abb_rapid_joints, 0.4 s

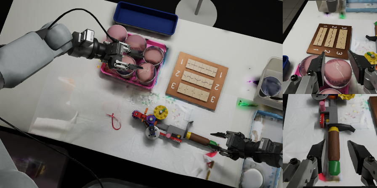R joints -28 30 -58 79 31 18 -33, 316 -164 96, 8 73 -68, 99 -12 0, 37. L joints 7 -42 66 -63 -53 -21 47, 494 138 202, 15 -83 -54, -98 -18 -1, 35. Camera 142 42 1317, 22 6 -97, 26 -97 0
T_ROB_R: MoveAbsJ [-27.8,30.5,-57.8,79.2,30.9,17.7,-33.1], vmax, fine, tool0;
T_ROB_R: g_MoveTo 37.0;
T_ROB_L: MoveAbsJ [6.6,-41.6,65.7,-63.3,-52.6,-20.9,47.1], vmax, fine, tool0;
T_ROB_L: g_MoveTo 35.3;

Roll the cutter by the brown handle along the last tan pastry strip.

Stop;
